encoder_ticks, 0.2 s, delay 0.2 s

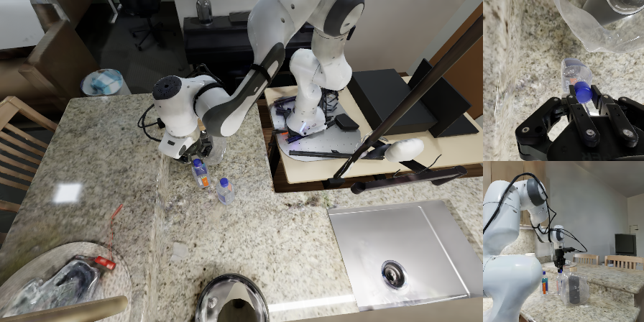R joints 47 15 -19 -108 6 123 -76, 302 -534 185, -1 1 -100, -21 98 1, 30. Camera 683 -424 823, -49 8 -87, 13 99 1
2587,2221,1830,818,2113,3444,1188,30

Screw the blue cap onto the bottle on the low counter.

2630,2240,1784,804,2140,3476,1769,0
